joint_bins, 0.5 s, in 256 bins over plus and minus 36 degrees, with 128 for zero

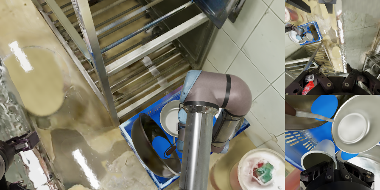R joints 64 -6 109 -196 -112 -279, 411 -382 147, -13 -36 -92, 96 -29 -2, 8. L joints 72 -126 111 -103 -80 -16, 381 284 984, 49 2 -87, -3 100 0, 87. Camera 142 26 1682, 34 -11 -93, -30 -95 0

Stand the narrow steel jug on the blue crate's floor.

128 131 125 128 128 128 0 128 128 128 128 128 128 254
